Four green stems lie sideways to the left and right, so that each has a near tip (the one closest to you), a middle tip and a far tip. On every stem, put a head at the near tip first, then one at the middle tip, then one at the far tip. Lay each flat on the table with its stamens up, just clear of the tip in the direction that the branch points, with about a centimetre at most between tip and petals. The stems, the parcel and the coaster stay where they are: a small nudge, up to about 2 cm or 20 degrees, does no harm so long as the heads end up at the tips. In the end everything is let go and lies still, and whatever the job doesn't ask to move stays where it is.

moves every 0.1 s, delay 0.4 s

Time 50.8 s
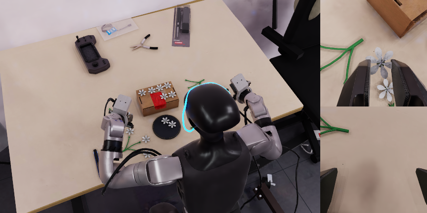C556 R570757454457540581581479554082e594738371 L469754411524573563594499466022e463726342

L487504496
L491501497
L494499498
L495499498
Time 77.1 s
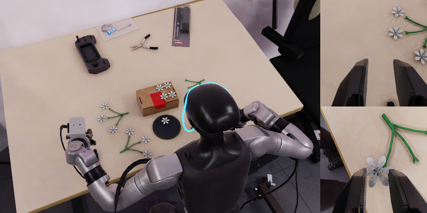C556 R554758402430571503508503600022e610720363 L433746394497558582600499505027e464727325

R502500501
R502500501
R502500501
R502500500
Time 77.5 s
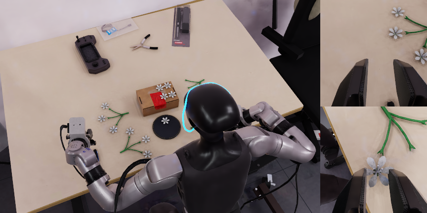C556 R558759402430571504506501600022e610719360 L433746394497558582600499505027e464727325

hold
hold
hold
hold
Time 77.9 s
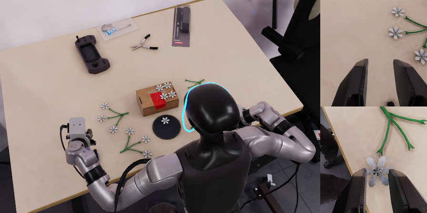C556 R558759402430571505507500600022e610719360 L433746394497558582600499505027e464727325

R496507499
R492514498
R492518497
R494518497
R497515498
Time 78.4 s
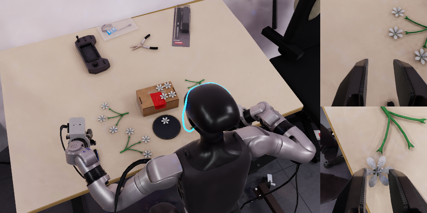C556 R558759402430571505507500600022e610720359 L433746394497558582600499505027e464727325

R498511498
R499506499
R498503499
R498501499
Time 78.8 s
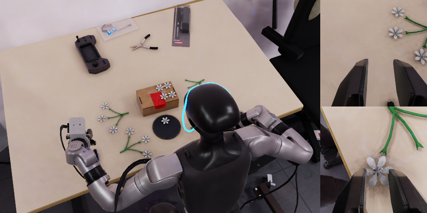C556 R556764402430571504507501600022e609722360 L433746394497558582600499505027e464727325

R498501499
R498500499
R498500499
hold
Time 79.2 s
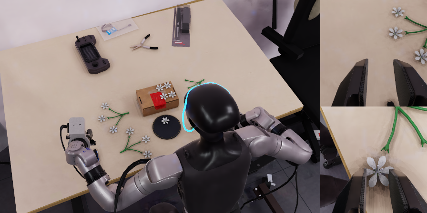C556 R556766401430571504507501600022e609723360 L433746394497558582600499505027e464727325

hold
hold
hold
R499500500500500500514
R499500500500500500505
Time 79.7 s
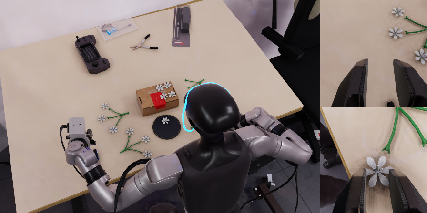C556 R556766401430571504507501600022e609723360 L433746394497558582600499505027e464727325

R498489501
R498478501
R488462511
R479452518500502500500
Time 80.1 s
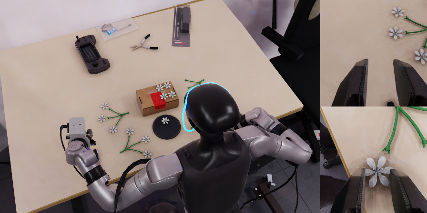C556 R556766401430571504507501600027e609723360 L433746394497558582600499505027e464727325

R465455529499503500500
R458464533497504500500
R453481536495505499500
R455495538492507497500
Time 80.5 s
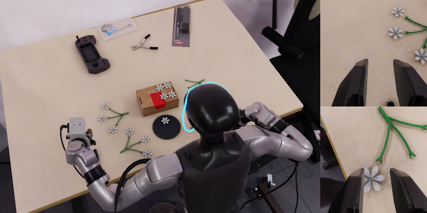C556 R553758404430571505507499600027e609721365 L433746394497558582600499505027e464727325

R455506540492507496500
R455511543494506496500
R463515539496506496500
R470515535498506496500
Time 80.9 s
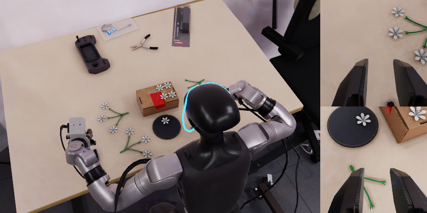C556 R535742418427568509507495600027e600720386 L433746394497558582600499505027e464727325

R481512525499504497500
R487508520501503498500
R495503513
R496498508
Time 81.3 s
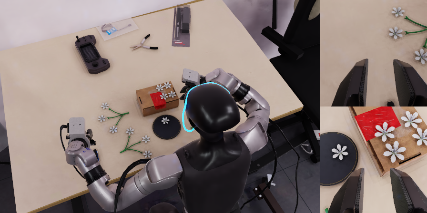C556 R518744430429570507512502599027e583720400 L433746394497558582600499505027e464727325

R498495506
R498494505
R498493505
R498493505
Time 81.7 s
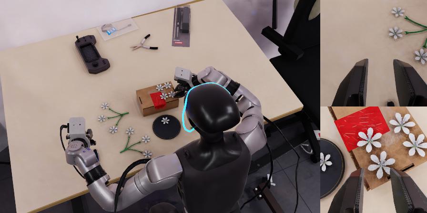C556 R514748435431572508514503599027e577720402 L433746394497558582600499505027e464727325

R499495504
R500498502
R500498501
R500498501
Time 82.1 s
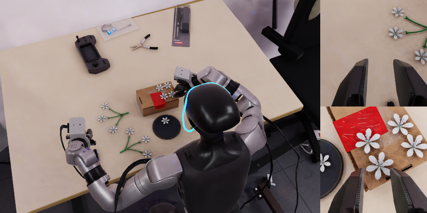C556 R514748435431572509515502599027e576719402 L433746394497558582600499505027e464727325

hold
R497504501500500501507
R494509502500500500507
R494513501
R497515500
R499512499
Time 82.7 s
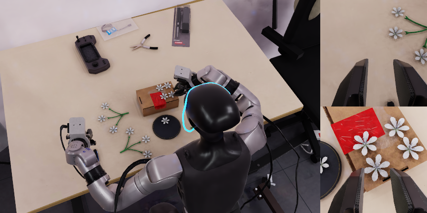C556 R514747436431572510515501599028e576719403 L433746394497558582600499505027e464727325

R500512499
R501509499
R501506498
R501504498
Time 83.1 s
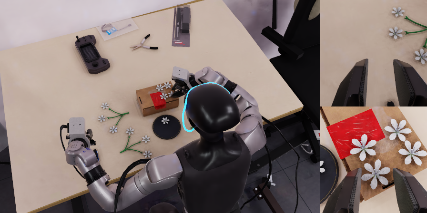C556 R512750437430571510515501599033e574720402 L433746394497558582600499505027e464727325

R501504498
R501504498
R501504498
R501504498
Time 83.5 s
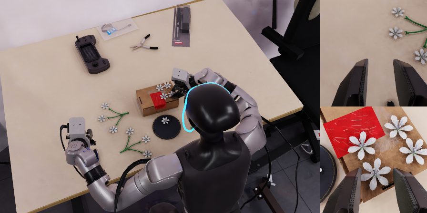C556 R512751437430571510515501599033e574721402 L433746394497558582600499505027e464727325

R500502499
R500501499
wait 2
R500500499500500501479
R500500500500500501479
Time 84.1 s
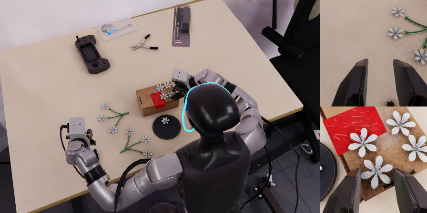C556 R512752436431572509515501599033e574721402 L433746394497558582600499505027e464727325

R499500499500500501488
R500500499499500500492
R505492497499500500492
R510484494499500500492
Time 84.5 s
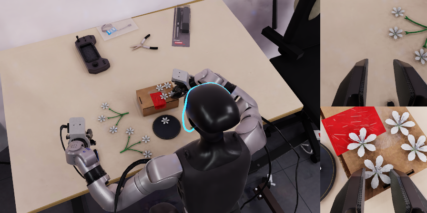C556 R512752437431572510515501599023e574721402 L433746394497558582600499505027e464727325

R528480487
R543482480
R556490475
R556494472502498502490
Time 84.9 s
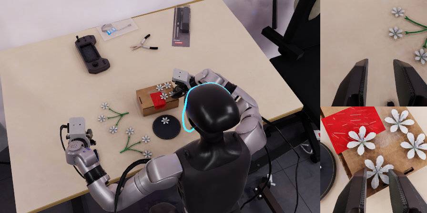C556 R513752436431572510516501599022e576721401 L433746394497558582600499505027e464727325

R555503473503498503490
R551508475504497504490
R542514482505498505490
R534518489506498504490
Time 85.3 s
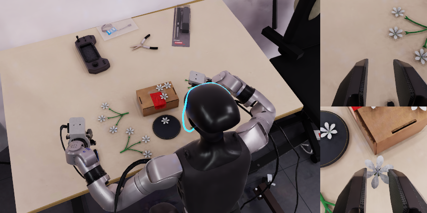C556 R531750429433574509518504598022e590720395 L433746394497558582600499505027e464727325

R521519498507498502490
R516521501505500501490
R509517502
R507517499
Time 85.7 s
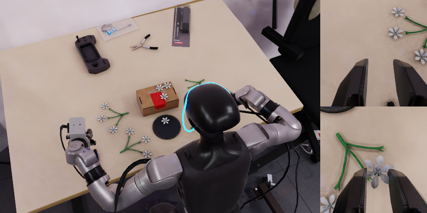C556 R549757418431572507516506599022e605720379 L433746394497558582600499505027e464727325

R505513500
R504511500
R504507500
R504505500
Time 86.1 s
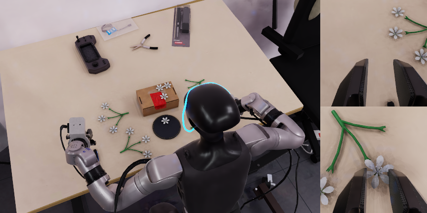C556 R553763417430570510515501599022e607722373 L433746394497558582600499505027e464727325

R503503501
R503503500
R503503500
R503503500
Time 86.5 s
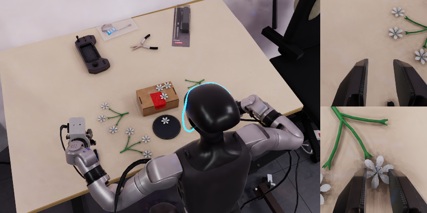C556 R554765417430570510515501599022e606723373 L433746394497558582600499505027e464727325

R503502500
R502502499
hold
hold
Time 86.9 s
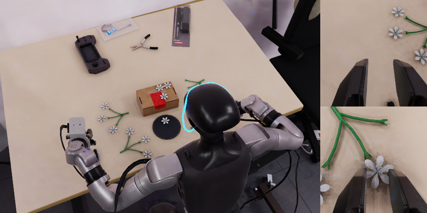C556 R554766417430570510515501599022e606723373 L433746394497558582600499505027e464727325

hold
hold
R501500501500500500514
R501500501500500500506
